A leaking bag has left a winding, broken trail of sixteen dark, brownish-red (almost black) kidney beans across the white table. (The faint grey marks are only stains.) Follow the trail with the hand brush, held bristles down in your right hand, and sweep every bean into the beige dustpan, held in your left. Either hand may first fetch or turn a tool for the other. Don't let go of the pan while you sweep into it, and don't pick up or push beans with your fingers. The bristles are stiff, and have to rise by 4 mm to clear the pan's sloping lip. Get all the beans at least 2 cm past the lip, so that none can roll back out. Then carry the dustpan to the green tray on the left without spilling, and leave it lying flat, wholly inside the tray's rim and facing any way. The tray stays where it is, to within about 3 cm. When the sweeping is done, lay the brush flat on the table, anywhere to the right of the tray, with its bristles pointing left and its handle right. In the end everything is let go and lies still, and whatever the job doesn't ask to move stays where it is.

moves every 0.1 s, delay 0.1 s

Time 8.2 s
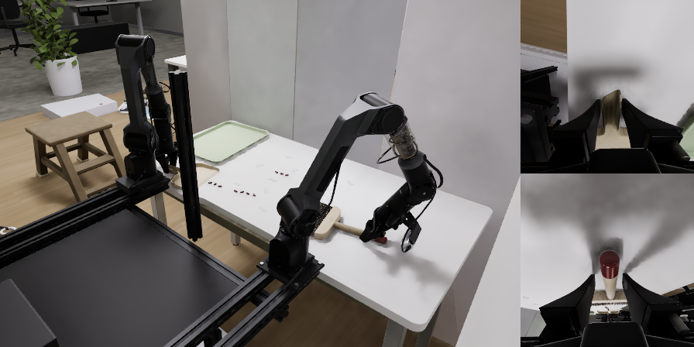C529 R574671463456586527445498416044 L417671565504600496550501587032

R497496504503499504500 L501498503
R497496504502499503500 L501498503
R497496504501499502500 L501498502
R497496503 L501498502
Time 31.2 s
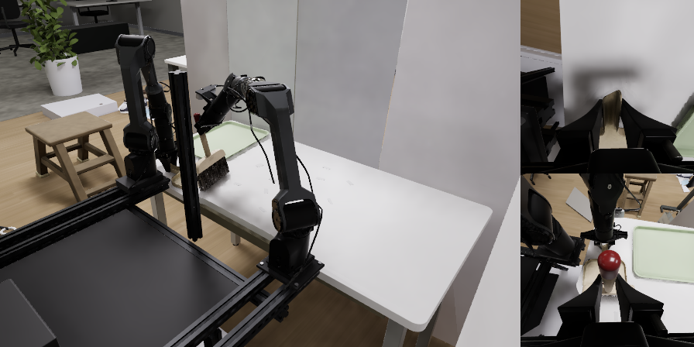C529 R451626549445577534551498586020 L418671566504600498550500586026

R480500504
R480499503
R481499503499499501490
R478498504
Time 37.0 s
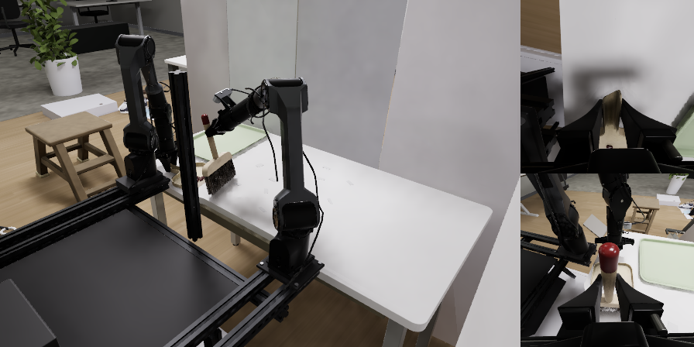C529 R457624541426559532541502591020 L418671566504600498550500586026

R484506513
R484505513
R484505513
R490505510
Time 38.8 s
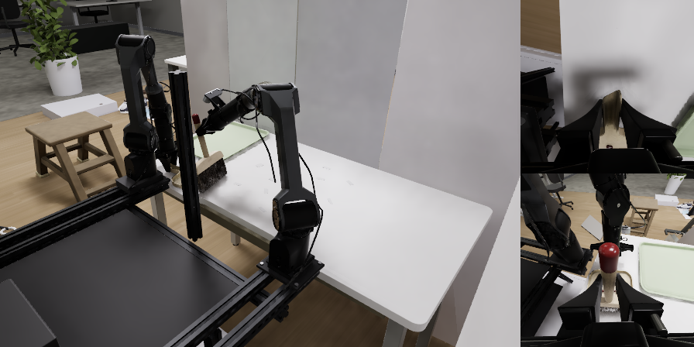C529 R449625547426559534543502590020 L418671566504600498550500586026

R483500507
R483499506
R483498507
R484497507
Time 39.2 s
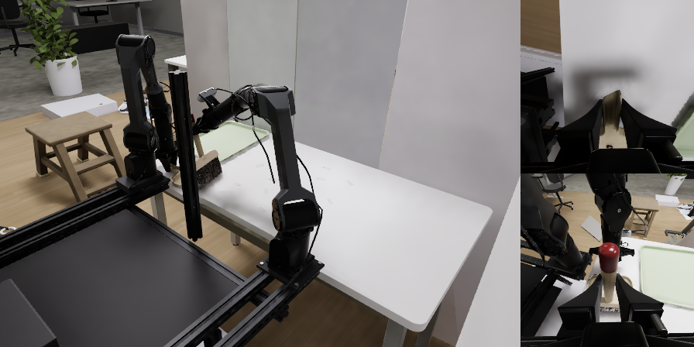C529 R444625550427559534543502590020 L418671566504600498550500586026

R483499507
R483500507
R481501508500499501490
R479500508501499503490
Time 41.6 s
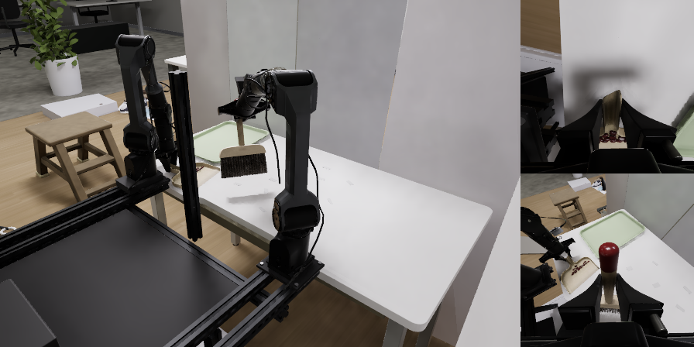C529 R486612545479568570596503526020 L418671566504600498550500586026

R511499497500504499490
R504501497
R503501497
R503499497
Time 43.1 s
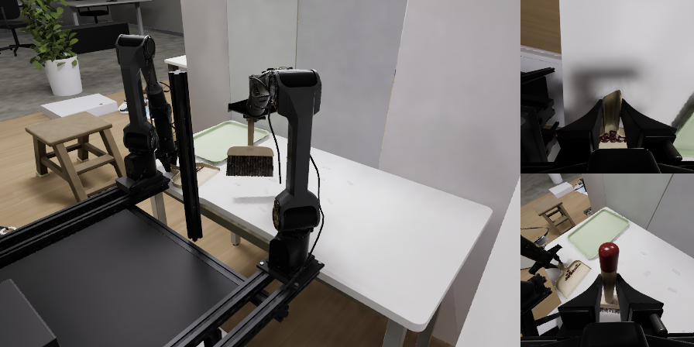C529 R495613544486570570599512508020 L418671566504600498550500586026

R526522497487530529490 L500489499500499499490
R526524495487531529490 L501479502499499498490
R525526493486531529490 L503470506
R524529491486531528490 L508474523499502498490
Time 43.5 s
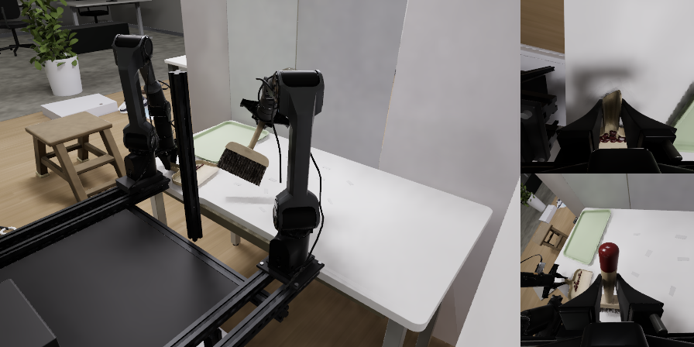C529 R504618543487573567588540473020 L418668567505600498549499587026

R523533488485531528490 L512480536499503499490
R521538484483531527490 L516488549500503499490
R520541482483531527490 L519493554500504500490
R519544479482532526490 L520495556500504500490
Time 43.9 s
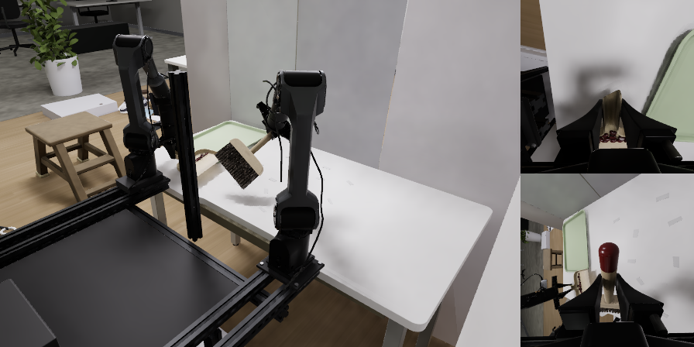C529 R512627539488578561558555441020 L422662579507600498551498586026

R518545477481532526490 L521496556500505500490
R517545475481533525490 L521495556500505500490
R515544474481533524490 L521495556499505501490
R513543472481533524490 L521494555499505501490
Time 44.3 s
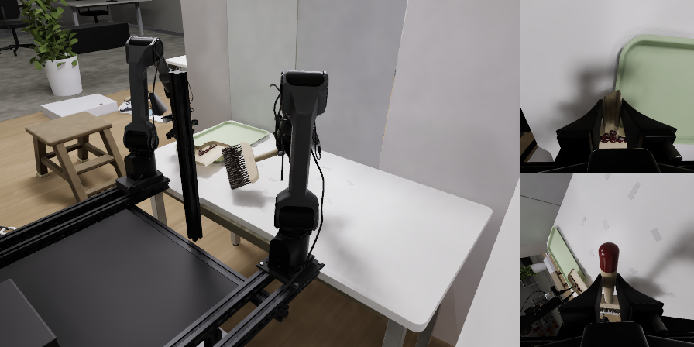C529 R519639532487585552518553417020 L430663598507600498555498584026

R512542471481534523490 L521494555500505501490
R510540471481534523490 L521493555500504500490
R509538470482535523490 L521493555500504500490
R507537469481535522490 L519496549500504501490
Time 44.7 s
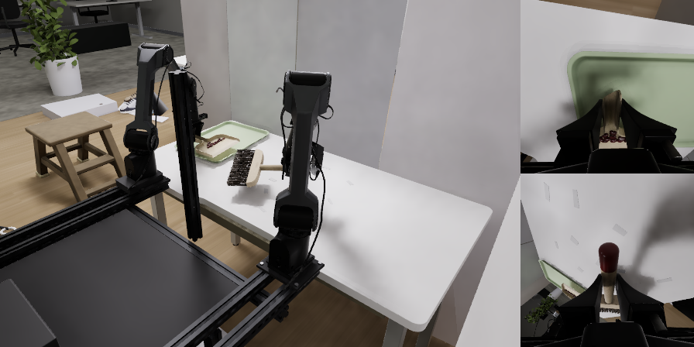C529 R524651523484589542475538411020 L437663618507600498558498581026

R506538468481535522490 L517499543500504501490
R502541473483528517490 L511507527500503502490
R500543477486521513490 L507514514501502503490
R497537485491511509490 L503514504501502503490
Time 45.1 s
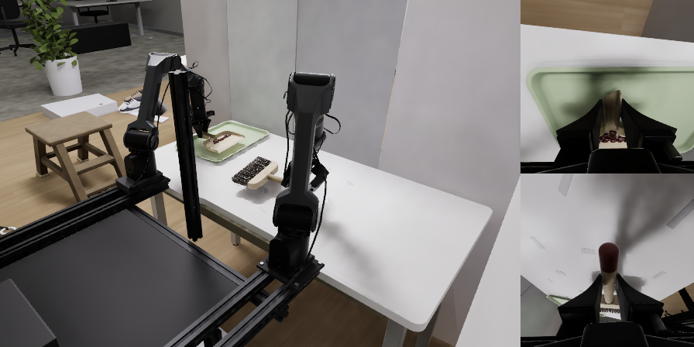C529 R526662514480592533439515422020 L441666630506600497561498579026

R498530492495506505490 L503511503
R499518497498502502490 L503503504
R499511497 L503499503
R498507496498501502515 L503499503502500500520
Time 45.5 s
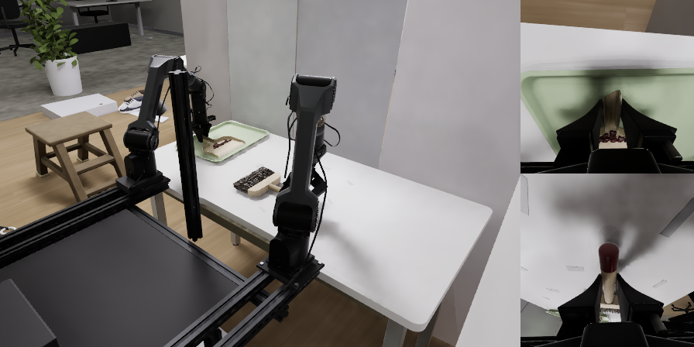C529 R526669512478592531433509426020 L441670630504600496562501578026

R497506496498500502515 L503499503502500500520
R497506495498500502512 L502498502501500500513
R498506495 L502497501
R498506495 L502497501
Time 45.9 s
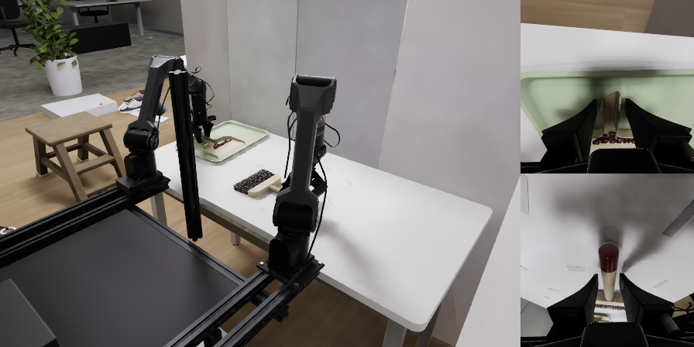C529 R526669512478592532433509426034 L442671631504600497562500579044

R498505496 L502497501
R499503498 L502498501
R499501499 L500498501
L500498502
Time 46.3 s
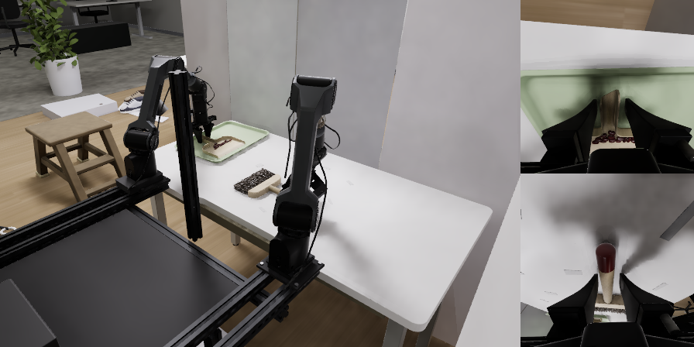C529 R526670512477592530433508426034 L442671631504600497562500579044

R501495498 L499493502
R502491497 L499488501
R504480493500501500508 L498477500
R505470490500500500508 L498465500
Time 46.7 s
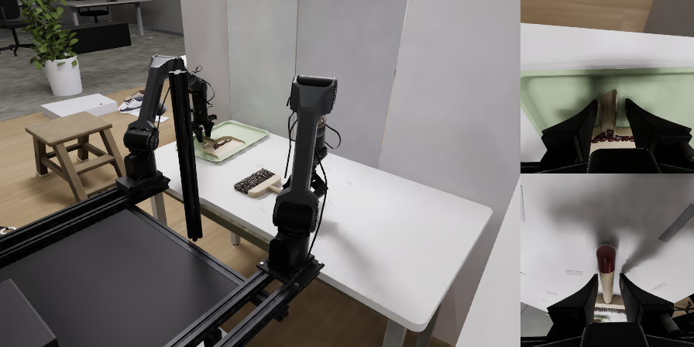C529 R526670511477593530433508426035 L442669631504600498562499578044

R507464488500500501509 L497457500
R507463487499500501506 L497454500
R505474490 L496468499
R502486494 L496482499
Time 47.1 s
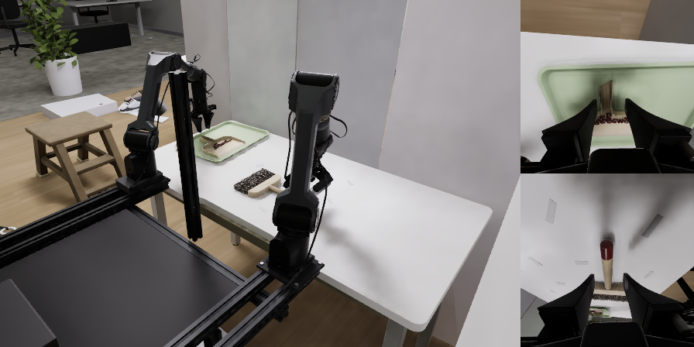C529 R528660508477592531433508427046 L443657632504600498562499578044

R501493499 L496493499
R500494501 L496497499
R500494502 L497497499
R500494502 L497497499
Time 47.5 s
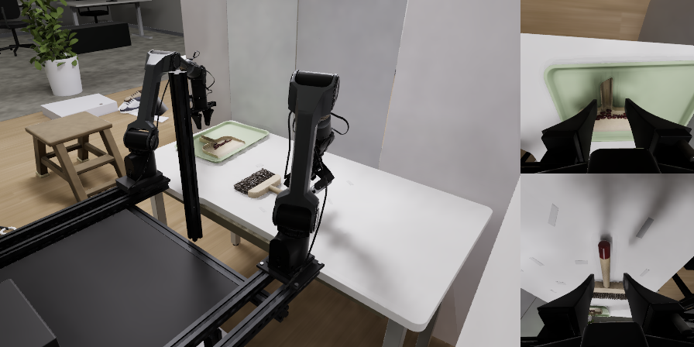C529 R529658506477593529432506427046 L443655632504600498563499578044

R500495502 L498497499
R500497502 L498497500
L498498500
hold
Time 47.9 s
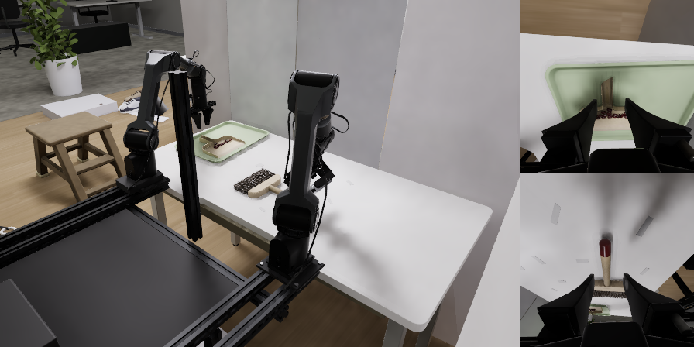C529 R529657507477593530432507427046 L442655631504600498562499578044

hold
hold
hold
hold
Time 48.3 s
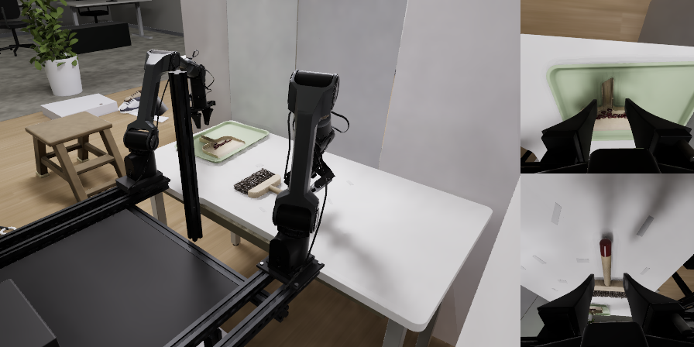C529 R529657507477593530432507427046 L442654631504600498562499578044

hold
hold
hold
hold
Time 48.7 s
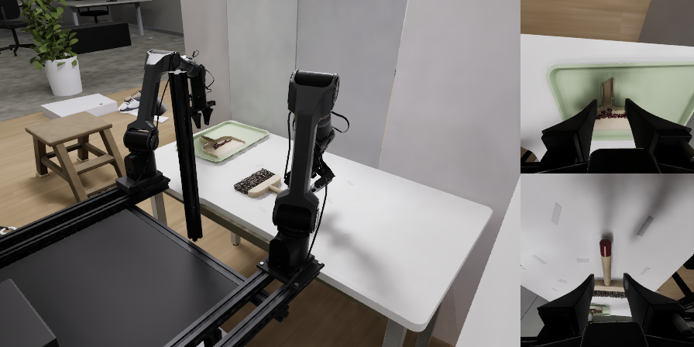C529 R529657507477593530432507427046 L442654631504600498562499578044

hold
hold
hold
hold
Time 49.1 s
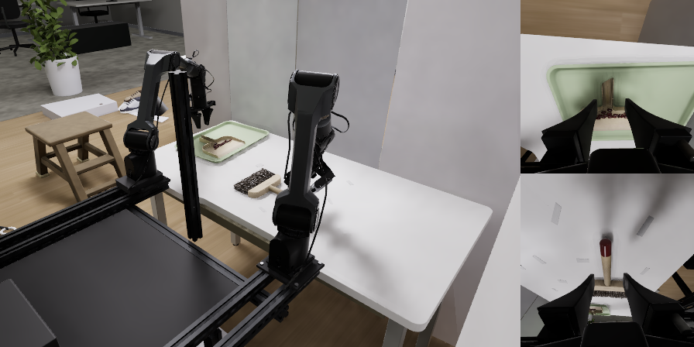C529 R529657507477593530432507427046 L442654631504600498562499578044

done
